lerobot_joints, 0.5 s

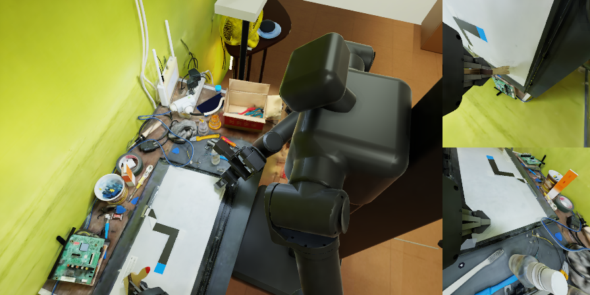R joints -2 -25 62 -114 -78 4 -62, 265 50 31, 48 31 -82, -17 -89 -43, 0. L joints 27 28 30 -96 158 14 38, 370 484 83, 82 -18 -55, 55 54 64, 12. Camera 95 436 1009, 20 -48 -85, -93 -37 0
{"right_j1.pos": -2.5, "right_j2.pos": -24.5, "right_j3.pos": 61.6, "right_j4.pos": -114.0, "right_j5.pos": -78.4, "right_j6.pos": 3.8, "right_j7.pos": -61.8, "right_grip.pos": 0, "left_j1.pos": 26.6, "left_j2.pos": 28.1, "left_j3.pos": 30.2, "left_j4.pos": -95.5, "left_j5.pos": 158.1, "left_j6.pos": 13.9, "left_j7.pos": 38.0, "left_grip.pos": 11}

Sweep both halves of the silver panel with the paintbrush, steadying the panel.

{"right_j1.pos": -2.5, "right_j2.pos": -24.6, "right_j3.pos": 61.6, "right_j4.pos": -113.8, "right_j5.pos": -78.5, "right_j6.pos": 3.9, "right_j7.pos": -62.0, "right_grip.pos": 0, "left_j1.pos": 24.6, "left_j2.pos": 27.6, "left_j3.pos": 30.1, "left_j4.pos": -87.6, "left_j5.pos": 156.5, "left_j6.pos": 19.6, "left_j7.pos": 35.1, "left_grip.pos": 0}
